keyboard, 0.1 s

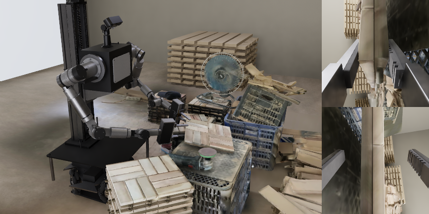R 151 836 1860, 90 13 42, 19 -98 -11, 67. L 184 832 2005, 58 20 -79, -18 98 11, 23. Camera 918, 0 34 94, 100 0 0

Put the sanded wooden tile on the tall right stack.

R> d1 f1 w2 x1 L> x23
